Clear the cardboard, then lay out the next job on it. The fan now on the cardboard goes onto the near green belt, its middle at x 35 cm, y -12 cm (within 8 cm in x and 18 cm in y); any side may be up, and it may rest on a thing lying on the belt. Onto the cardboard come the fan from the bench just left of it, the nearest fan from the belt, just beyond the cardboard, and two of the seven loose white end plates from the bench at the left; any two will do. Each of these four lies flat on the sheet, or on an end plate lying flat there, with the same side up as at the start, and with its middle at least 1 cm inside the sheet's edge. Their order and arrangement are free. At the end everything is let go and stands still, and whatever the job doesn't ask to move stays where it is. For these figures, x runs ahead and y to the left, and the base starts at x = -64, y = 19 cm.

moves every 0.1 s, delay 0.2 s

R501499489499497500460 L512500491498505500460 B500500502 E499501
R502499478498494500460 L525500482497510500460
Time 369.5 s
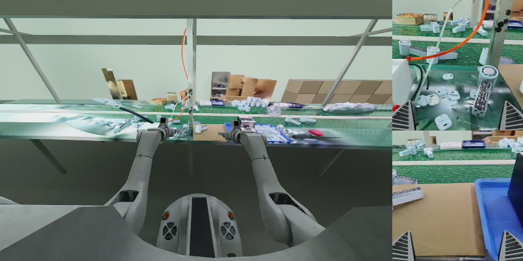C530 R562614441497547588600503502119e554590285 L452609443502542591600498498119e439589285 E500530

R503502481498496500474 L518501486498507501476
R503503480497495499500 L517503485498507501500
R501501473496493500500 L525503480497510501500
R505501469496493499500 L528503477496512501500
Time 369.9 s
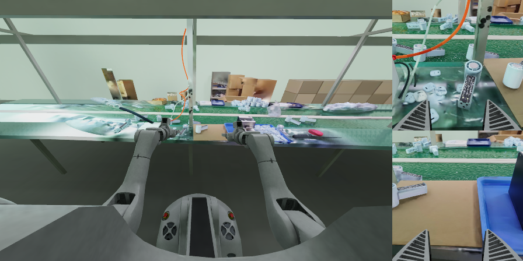C530 R562613434492548587600502508074e558592281 L460608438511545589599498488075e437589284 E500530

R503502480498495499500 L516502485497507501500
R503502480498495499500 L516501486497507501500
R502501472497493500500 L526501480497510501500
R504501468496492499500 L528500478497512502500
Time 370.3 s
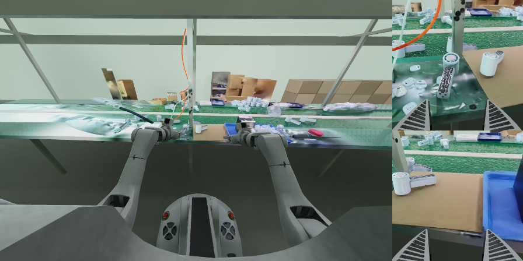C530 R563613425485551584599502516074e566594277 L469609431522549584597498476075e433589283 E500530

R503502479497495499500 L517501486498508501500
R504501479497495499500 L516500486498507502500
R502500471497493499500 L525499481497510502500
R504501467497492498500 L529498479497512502500
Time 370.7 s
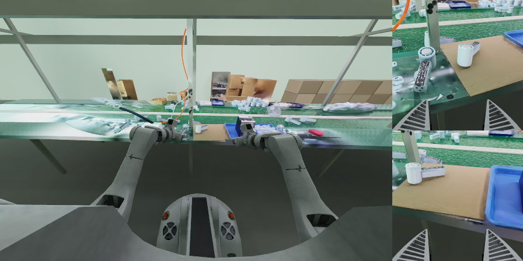C530 R564612415478555581597502525074e574595273 L479610423532553579593498463075e428587283 E500530

R502503478497495499500 L516498488499507501500
R503503479497495499500 L516498487499507501500
R502500472497492499500 L525499481498510502500
R504501467497492498500e533493482 L528498479497512503500
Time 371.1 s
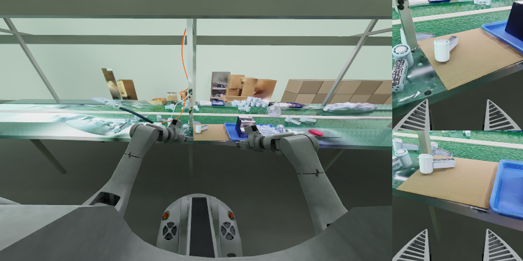C530 R565612405472558577594501533074e583594268 L488610416541556572587499451075e425585285 E500530

R502502478497495499500 L517497488498507502500
R505503479497495498500 L516497489499507502500
R503500472497493498500 L525499481498510502500
R503501467497492498500 L527498479498512502500
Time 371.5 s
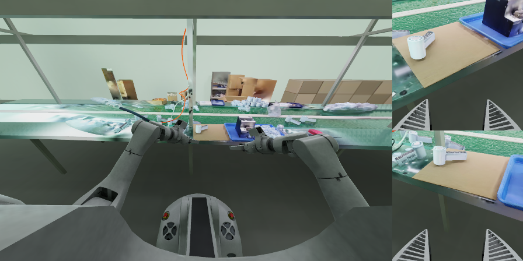C530 R566611395466561572591501542074e593592263 L498611409549560564580499440075e422582288 E500530

R501502478498495499500 L517497488499507502500e491488510
R501502479498494498500 L516497489499507502500
R501499472497492498500e525486483 L521498484499510503500
R503500468497492498500 L526498480498511503500
